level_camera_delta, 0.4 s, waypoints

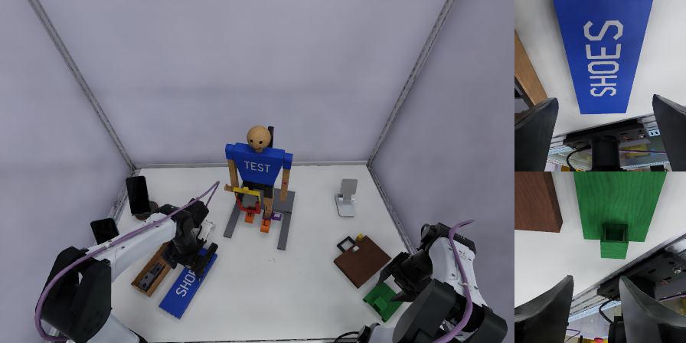R 377 737 234, -11 99 1, 56 7 -83, 46. L -224 762 303, 0 100 0, 91 0 -41, 90. Camera 836, 0 72 69, 100 0 0

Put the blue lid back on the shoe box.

R505498488491496501501 L500500500500500500501
